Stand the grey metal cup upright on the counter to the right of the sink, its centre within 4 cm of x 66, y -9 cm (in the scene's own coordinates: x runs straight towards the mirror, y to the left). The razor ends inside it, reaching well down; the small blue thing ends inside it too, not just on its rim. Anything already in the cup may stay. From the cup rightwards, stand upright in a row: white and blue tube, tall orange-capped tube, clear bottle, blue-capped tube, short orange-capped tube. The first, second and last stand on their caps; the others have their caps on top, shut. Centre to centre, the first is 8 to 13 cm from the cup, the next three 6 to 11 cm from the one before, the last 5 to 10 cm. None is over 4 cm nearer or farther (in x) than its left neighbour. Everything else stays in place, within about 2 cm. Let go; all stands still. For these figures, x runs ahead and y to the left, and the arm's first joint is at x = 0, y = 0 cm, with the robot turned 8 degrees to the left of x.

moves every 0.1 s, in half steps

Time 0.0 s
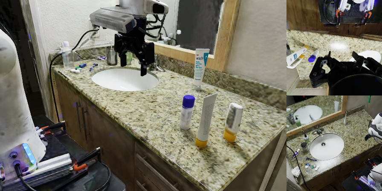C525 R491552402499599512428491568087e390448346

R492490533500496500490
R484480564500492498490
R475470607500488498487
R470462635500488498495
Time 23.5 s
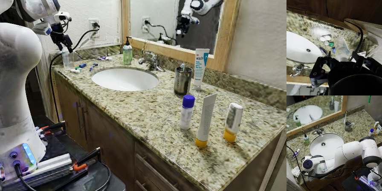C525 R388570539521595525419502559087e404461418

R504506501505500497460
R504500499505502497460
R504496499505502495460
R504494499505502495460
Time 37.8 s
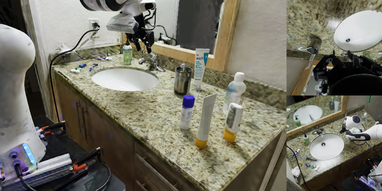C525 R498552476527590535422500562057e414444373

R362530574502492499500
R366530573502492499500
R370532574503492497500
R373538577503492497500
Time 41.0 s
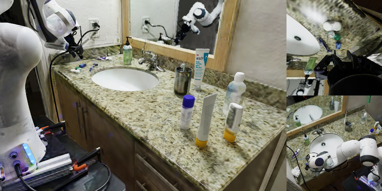C525 R402578546520584550408497540049e406462420

R516506496498502491500
R514504495498502493500
R507502498
hold
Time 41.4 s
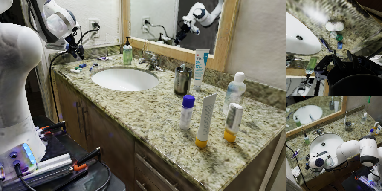C525 R403579545522584550409500540049e406462420

hold
hold
hold
R507524506500494498500
R509548513500488498500
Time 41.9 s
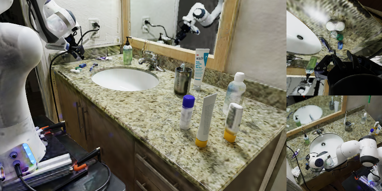C525 R404580545523584549408502540049e406463421

R509562515500488500500
R503566519501492502500
R498554518503494505500
R493540519503496505500
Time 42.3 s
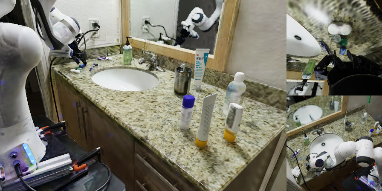C525 R406588546523584549407503537049e406467425

R492524516503496505500
R492514515
R493506511503498503460
R494502507503498503460
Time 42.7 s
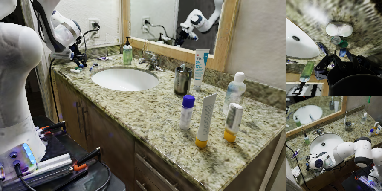C525 R406592547522584549407503537041e406469427

R493500504503498503460
R493500504503498505464
R493500504503498505474
R495500505503498505475
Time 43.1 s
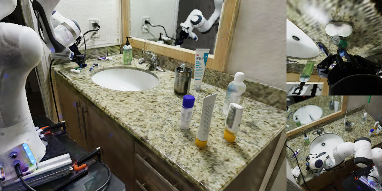C525 R406592548522584549407503537025e405469427

R495500503503498505475
R495500503503498505490
R493500502503498505490
R493500502503498505490
R493500502503496505490
R493476502503496505490
R493452502503496505490
R493438502
R495432497
R498448491
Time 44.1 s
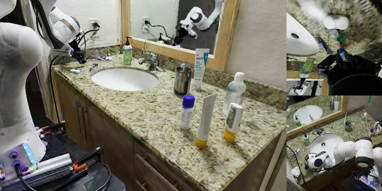C525 R405586550522583551407501537025e406468426

R500468484
R499484479
R498494477
R498496477
R500494477
R499494479
R499494479
R499494479
R499494479
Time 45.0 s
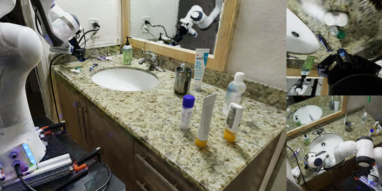C525 R405583551521583552407501536025e406466425

R499494479
R499494479
R500492484
R499494487
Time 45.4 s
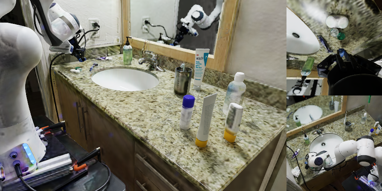C525 R405583549520584551407501536025e407465424

R500496494
R499498496
hold
hold
R530494479498502501490
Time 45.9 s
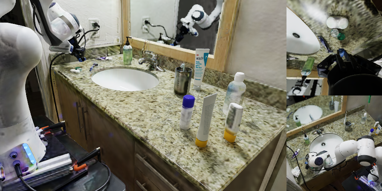C525 R405582548520584551407501535025e407465423

R559490461493504502490
R594480437491506504490
R617472422488506505490
R625464414488506507490
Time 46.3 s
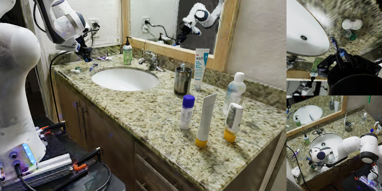C525 R419581541519587546408500539025e412461418

R624460410488506507490
R622458407488504507490
R618458408488504507490
R616458410486504507490
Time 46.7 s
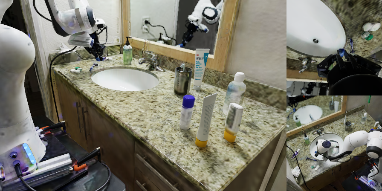C525 R439575528517591539409499542025e419455408

R617456412486506505490
R616456416488506505490
R618454418488506505490
R619454421490506506490
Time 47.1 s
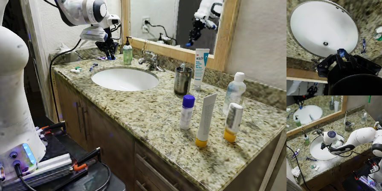C525 R458570514515594531410499544025e420451399

R621454423490506506490
R622454424490506506490
R624456426488508505490
R629454430488508505490
